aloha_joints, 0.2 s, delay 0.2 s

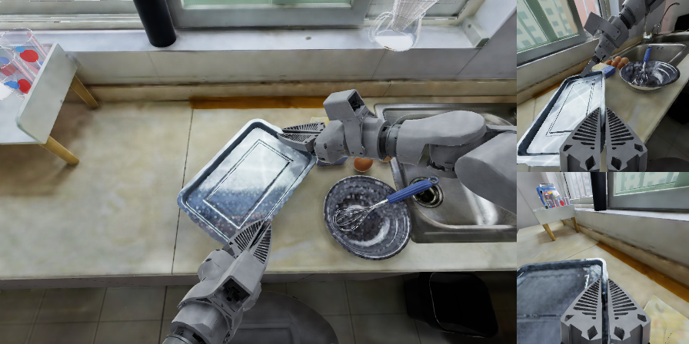R joints -8 -47 -52 -82 48 -29 29, 679 -69 61, 47 67 -57, 77 -63 -9, 10. L joints 57 43 37 -146 -30 55 25, 449 -9 60, 74 -41 -54, -60 -76 -24, 8. Base. Camera 322 4 560, 46 -1 -89, -2 -100 0
[0.995, 0.758, 0.648, -2.551, -0.529, 0.955, 0.445, 0.07, -0.133, -0.813, -0.905, -1.438, 0.839, -0.514, 0.510, 0.09, 0.000, 0.000, 0.000]

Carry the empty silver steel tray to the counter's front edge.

[1.060, 0.927, 0.534, -2.563, -0.563, 0.814, 0.320, 0.00, -0.214, -0.844, -0.849, -1.593, 0.919, -0.573, 0.327, 0.00, 0.000, 0.000, 0.000]
